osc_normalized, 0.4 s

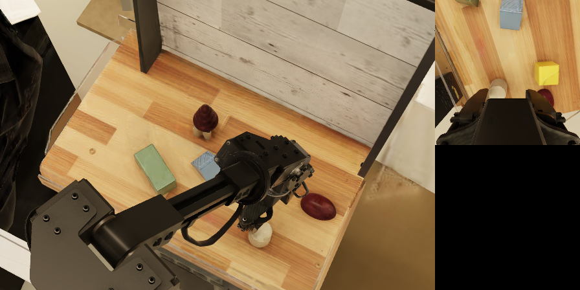R 247 -80 62, -4 2 -100, 96 -29 -5, 46. Camera 6 -139 864, 33 17 -93, 47 -88 0

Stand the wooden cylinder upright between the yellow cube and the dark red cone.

[-0.126, -0.014, -0.108, 0.007, 0.015, -0.064, -0.81]
